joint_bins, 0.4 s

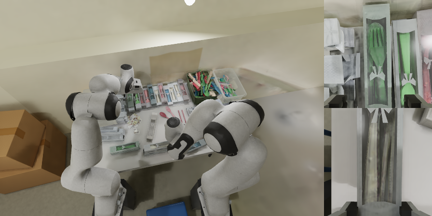R joints 14 7 23 -162 -14 168 -5, 272 -70 71, 0 -1 -100, 98 20 0, 38. L joints -9 34 2 -104 7 136 23, 641 236 106, -2 10 -99, 17 -98 -11, 62. Camera -164 -18 1148, 55 1 -84, -1 -100 -2

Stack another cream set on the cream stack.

130 128 126 128 129 128 127 0 128 128 128 128 128 128 128 202
